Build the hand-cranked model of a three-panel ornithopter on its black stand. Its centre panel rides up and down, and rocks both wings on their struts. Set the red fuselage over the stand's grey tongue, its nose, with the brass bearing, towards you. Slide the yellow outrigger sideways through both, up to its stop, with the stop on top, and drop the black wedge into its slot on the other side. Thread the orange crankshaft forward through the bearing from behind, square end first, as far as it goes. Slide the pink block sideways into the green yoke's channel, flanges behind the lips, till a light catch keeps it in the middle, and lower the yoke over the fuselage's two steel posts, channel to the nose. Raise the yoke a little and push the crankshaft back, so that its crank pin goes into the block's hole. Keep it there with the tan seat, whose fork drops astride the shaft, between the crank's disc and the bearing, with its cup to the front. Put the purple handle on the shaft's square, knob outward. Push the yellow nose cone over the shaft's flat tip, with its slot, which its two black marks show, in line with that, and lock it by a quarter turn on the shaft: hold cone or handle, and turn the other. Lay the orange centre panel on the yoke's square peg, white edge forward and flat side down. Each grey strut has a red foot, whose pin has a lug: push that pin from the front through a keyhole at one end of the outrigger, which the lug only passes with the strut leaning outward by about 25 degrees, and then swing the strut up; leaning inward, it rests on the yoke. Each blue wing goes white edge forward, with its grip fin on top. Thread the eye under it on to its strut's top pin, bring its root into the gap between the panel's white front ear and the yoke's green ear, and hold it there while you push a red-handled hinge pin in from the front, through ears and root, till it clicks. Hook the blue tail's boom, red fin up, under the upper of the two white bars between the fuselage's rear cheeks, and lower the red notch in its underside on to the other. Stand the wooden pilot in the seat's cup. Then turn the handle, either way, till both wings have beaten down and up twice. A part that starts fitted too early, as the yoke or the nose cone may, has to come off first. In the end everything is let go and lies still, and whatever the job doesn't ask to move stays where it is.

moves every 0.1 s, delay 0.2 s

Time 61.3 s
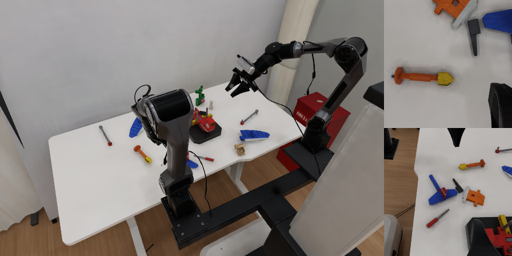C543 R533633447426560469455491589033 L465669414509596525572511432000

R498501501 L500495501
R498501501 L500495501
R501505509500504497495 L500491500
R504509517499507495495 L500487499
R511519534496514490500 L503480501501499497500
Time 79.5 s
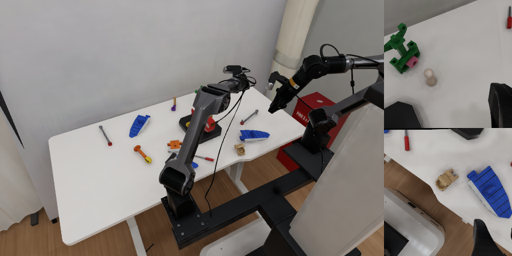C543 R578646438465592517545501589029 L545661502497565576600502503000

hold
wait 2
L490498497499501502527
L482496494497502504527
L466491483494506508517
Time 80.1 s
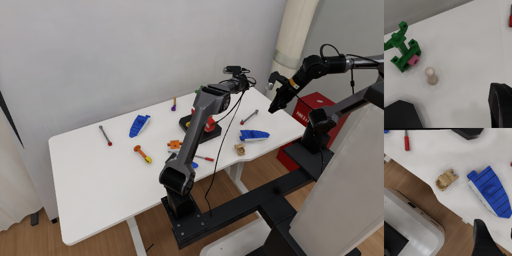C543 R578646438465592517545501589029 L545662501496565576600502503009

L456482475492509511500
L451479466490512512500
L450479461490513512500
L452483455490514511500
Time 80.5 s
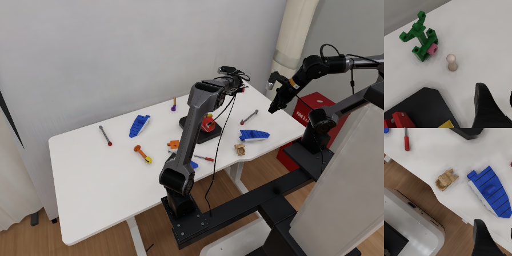C543 R578646438465592517545501589029 L531660494493572569599514495026

L455487453490515510500
L459491451490515509500
L461493449491514508500
L461505454490512507500
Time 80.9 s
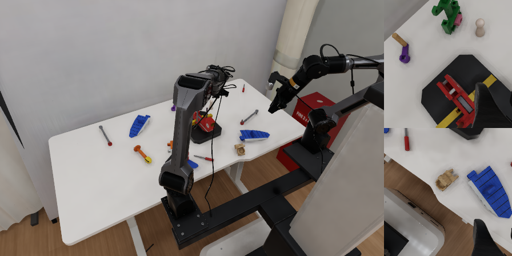C543 R578646438465592517545501589029 L515656478493581558594525477026

L460516460489510506500
L459529466487507505500
L458536469486506505500
L458539469485505503500
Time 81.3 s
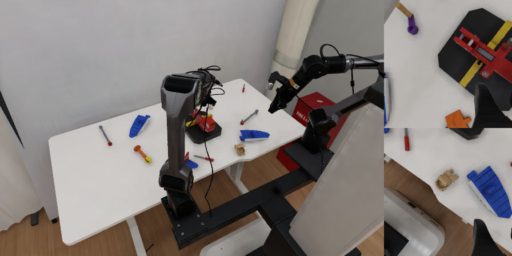C543 R578646438465592517545501589029 L501661463492588547588528462026

L460539468485504502500
L462540464484504500500
L464542460484504499500
L467541454483505498500
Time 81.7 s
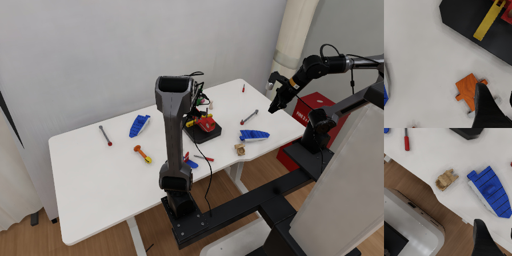C543 R578646438465592517545501589029 L486673452490595530586523454026

L469540451483505496500
L474537449484504494500
L477535447485504493500
L485527457489503494500
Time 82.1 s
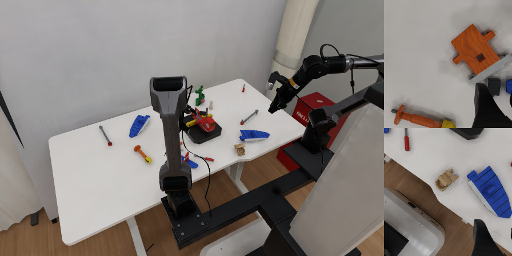C543 R578646438465592517545501589029 L475686436495599511584510447026

L491520467492502495500
L496511482496501497500
L499506492
L500504497
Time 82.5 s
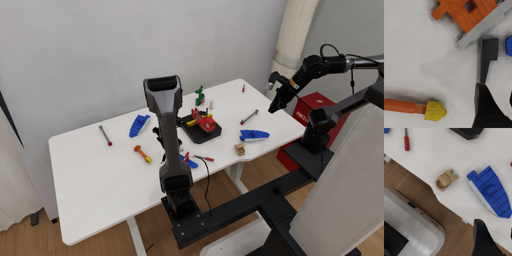C543 R578646438465592517545501589029 L471692424501600500583499444026

L501504497
L501504497
L501503497
L501503498
L500502498
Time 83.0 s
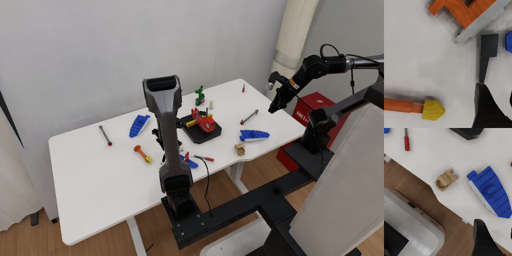C543 R578646438465592517545501589029 L471693424501600499583499444026

hold
hold
hold
hold
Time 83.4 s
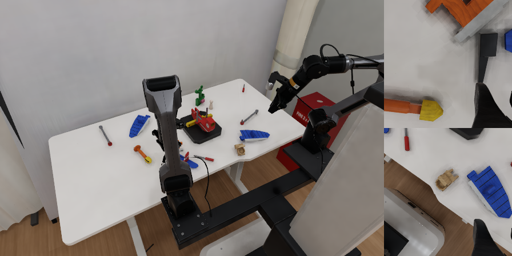C543 R578646438465592517545501589029 L471693423501600499583498444026

L501507501
L501514501
L501524502
L501531502
L501529502
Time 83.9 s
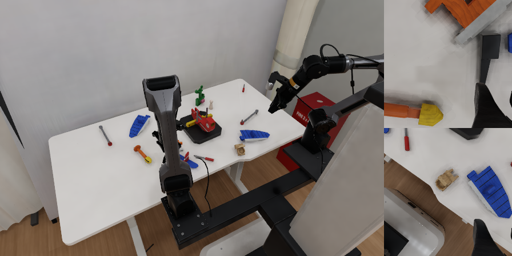C543 R578646438465592517545501589029 L471697423502600499583498445026

L501524501
L500515501
L499510501
L499505501
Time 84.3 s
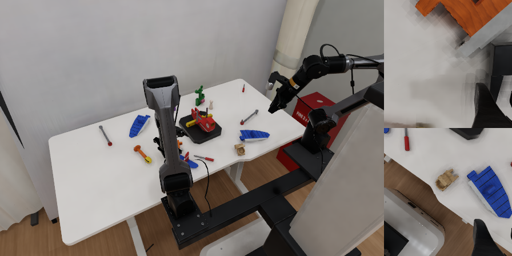C543 R578646438465592517545501589029 L471706423502600499583498444026

L499502500
L500500500500500501485
L500500500500500501485
L500500500500500500492
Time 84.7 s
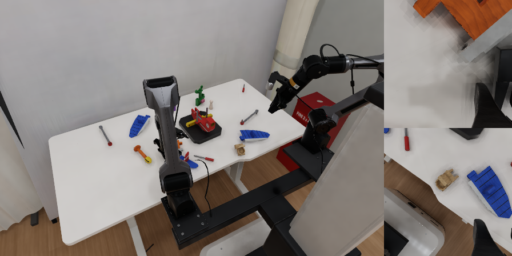C543 R578646438465592517545501589029 L471707424502600499583498444019

hold
hold
hold
L500500500500500500488
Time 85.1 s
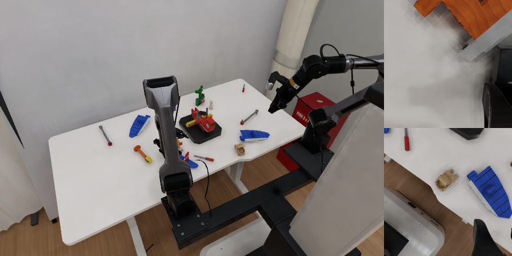C543 R578646438465592517545501589029 L471707423502600499583498445011

L500500500500500500488
L500500500500500500491
L500500500500500500491
L500500500500500500491
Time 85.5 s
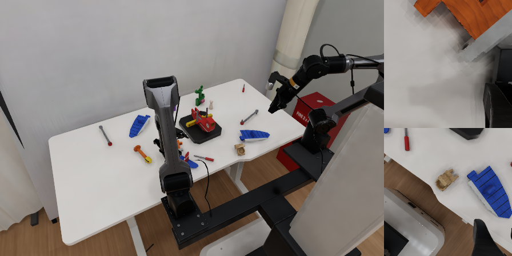C543 R578646438465592517545501589029 L471707423502600499583498445010

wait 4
R498499499501496500505 L501495500
R496498499501493501505 L502489501
R490495500504484503500 L501476502502502501491
R485493499505477505500 L500463505504502502491
R481490501508473507500 L498453511510505504491
R480489502510472508500 L497449517516507507491
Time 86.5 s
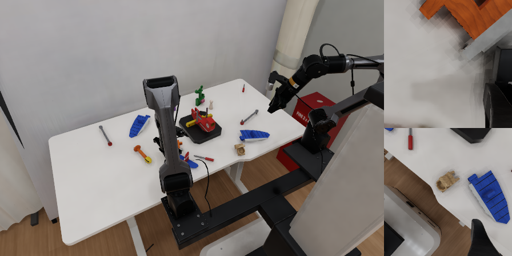C543 R575645438461591515533498595033 L471702425501600502583501444010

R479486503512472509500 L500453527521509508491
R478484503514473510500 L503457536525509509491
R477481500515473510500 L511460545528510508491
R477480498515474511500 L519459549530510506491
